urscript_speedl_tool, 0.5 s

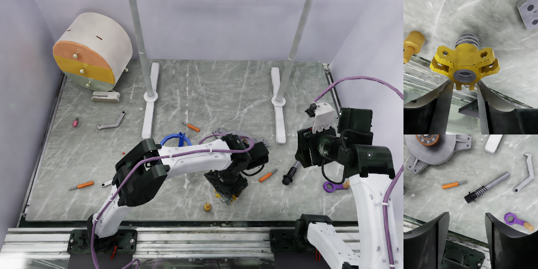R 322 731 379, -23 76 60, 93 0 36, 49. L 123 891 300, -2 100 -1, 79 2 61, 33. Camera 954, 3 86 51, 100 -4 0

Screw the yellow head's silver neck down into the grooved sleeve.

speedl(in_tool([0.000, 0.000, 0.000, 0.00, 0.00, 0.00]), a=5) # right
rq_move(116) # right
speedl(in_tool([0.001, 0.001, -0.004, 0.00, -0.01, 0.00]), a=5) # left
rq_move(255) # left
